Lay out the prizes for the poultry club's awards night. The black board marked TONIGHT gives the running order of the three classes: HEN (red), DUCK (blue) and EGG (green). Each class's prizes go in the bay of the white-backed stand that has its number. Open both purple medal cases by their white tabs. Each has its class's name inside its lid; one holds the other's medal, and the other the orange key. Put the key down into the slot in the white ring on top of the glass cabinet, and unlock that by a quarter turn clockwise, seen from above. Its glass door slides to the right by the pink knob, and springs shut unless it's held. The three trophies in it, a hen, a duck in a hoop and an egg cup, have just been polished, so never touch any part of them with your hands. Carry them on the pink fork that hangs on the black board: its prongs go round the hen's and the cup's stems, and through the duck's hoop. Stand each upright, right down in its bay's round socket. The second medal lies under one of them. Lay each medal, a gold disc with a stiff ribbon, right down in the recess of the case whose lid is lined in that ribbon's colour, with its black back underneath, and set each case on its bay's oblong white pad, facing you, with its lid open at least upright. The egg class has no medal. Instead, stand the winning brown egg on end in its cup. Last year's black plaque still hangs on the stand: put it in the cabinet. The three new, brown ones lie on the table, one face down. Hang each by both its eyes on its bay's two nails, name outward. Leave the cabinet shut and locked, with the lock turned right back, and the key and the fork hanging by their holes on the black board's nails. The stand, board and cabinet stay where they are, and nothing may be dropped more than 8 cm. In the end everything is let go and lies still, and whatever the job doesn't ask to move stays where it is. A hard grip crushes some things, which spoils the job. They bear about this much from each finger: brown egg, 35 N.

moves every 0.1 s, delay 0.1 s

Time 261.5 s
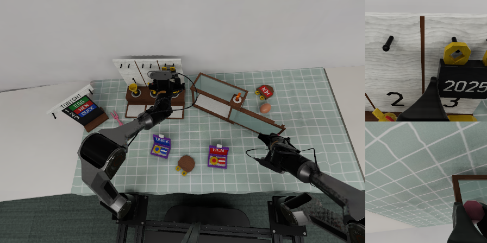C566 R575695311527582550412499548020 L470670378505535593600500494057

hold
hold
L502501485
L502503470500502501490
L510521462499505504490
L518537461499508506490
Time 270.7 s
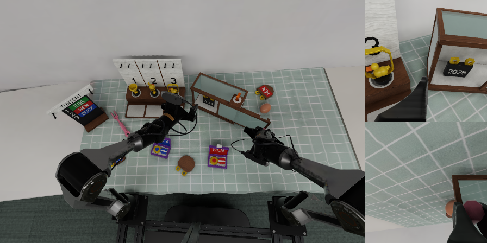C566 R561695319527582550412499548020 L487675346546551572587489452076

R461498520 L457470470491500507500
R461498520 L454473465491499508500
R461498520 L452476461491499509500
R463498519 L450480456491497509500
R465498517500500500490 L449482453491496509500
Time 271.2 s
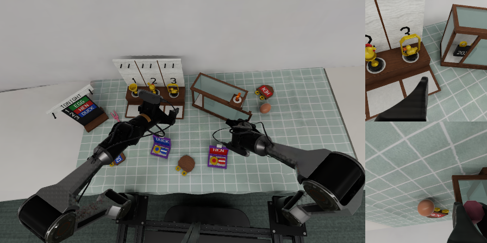C566 R546695328527582550412499548020 L469662334539563567589492455076

R473498513 L449486449491495510500
R480499510 L448488446491494510500
R485499507 L448493442490492510500
R488499505 L448495439490491510500
R492499503 L466499457492494507500
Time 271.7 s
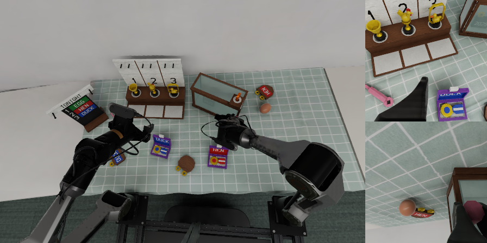C566 R537695333527582550412499548020 L447655315525574562593499464076

R495499501 L483501476495497504500
R497499500500500500531 L495500491
R498499500500500500531 L499499497
R498499500500500500524 L500499498
R495498500501499501505 L500498497
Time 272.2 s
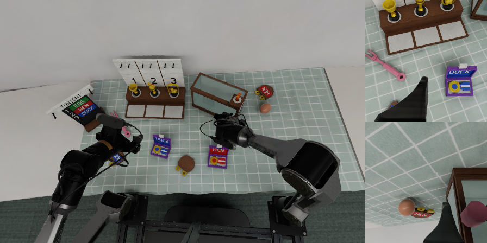C566 R536696333529582549413501549047 L440655307518578560595502468076

R494498501 L500498497
R494498501 L500498498
R494498501 L500499498
R494498500 L500498498
R494498500 L500498498
R494498500 L501498498
R494498501 L501498498
R494498500 L501498498
R495498501 L500498498
R495498501 L500498498
R495498501 L500498498
R495498501 L500498498
R495498501 L501498498
R495498501 L501498498
R495499501 L501498498
R496499501 L500498498
R496499501 L500498498
R496499501 L500498498
R496499501 L501498498
R496499501 L501498498
R497499501 L500498498
R497499501 L500498498
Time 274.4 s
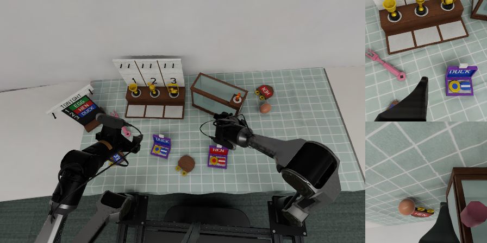C566 R536695333529582550413501549050 L440655307518578559595502469076

L501498498
L501498498
L500498498
L500498498
R496486491500501502500 L501498498
R492472482501502502500 L501498497
R494467478504513509500 L501498498
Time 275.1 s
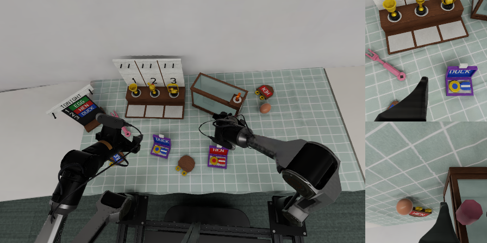C566 R534693333527582551412499548050 L440655307518578559595502469076

R500470477507523515500 L500498498
R507476479510536524494 L500498498
R511480479513544529494 L500498498
R513486481512545530493 L501498498
R514490482511543529500 L501498498
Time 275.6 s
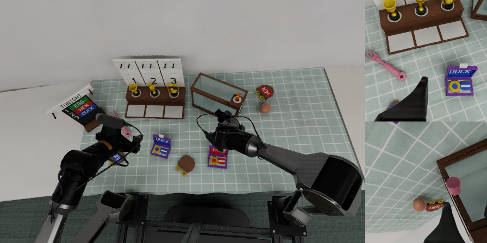C566 R532681326524581554440468573043 L440655307518578559595502469076

R512491486510541527495 L501498498
R511491488510541527500 L500498498
R510491492510541527495 L500498498
R509490495510541528500 L500498498
R508489499511541528500 L501498498
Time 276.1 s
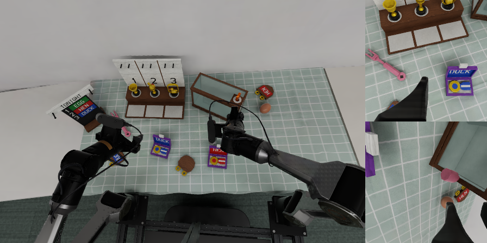C566 R534677323523580556503442581035 L440655307518578559595502469076

R506488502511542529500 L501498498
R504486507511543530500 L500499498
R502483511512543530500 L500498498
R503482515513544531500 L500499498
R503484518512545531500 L501499498
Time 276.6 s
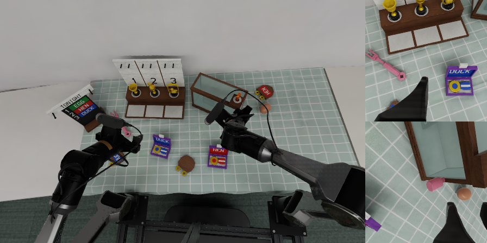C566 R534671326522578558566444550035 L440655307518578559595502469076

R503486521512544530500 L501499499
R504486522511543529500
R504487522511542528500 L500499499
R505487522511542528500 L500498498
R506487521512542529500 L500498498
